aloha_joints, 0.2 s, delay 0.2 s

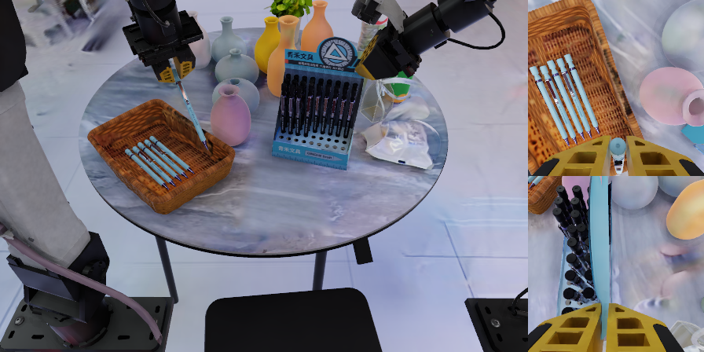R joints 19 96 77 -37 -33 -46, 365 -87 174, 26 66 -70, 95 -29 7, 1. L joints -16 94 86 -65 -5 -42, 348 226 174, 29 2 -96, 44 -89 12, 8. Camera -202 71 493, 70 1 -71, 1 -100 -1
[-0.276, 1.643, 1.495, -1.141, -0.091, -0.737, 0.09, 0.331, 1.683, 1.338, -0.650, -0.569, -0.794, 0.02]

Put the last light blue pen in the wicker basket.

[-0.077, 1.918, 1.723, -1.318, 0.045, -0.741, 0.03, 0.334, 1.688, 1.344, -0.657, -0.544, -0.786, 0.00]
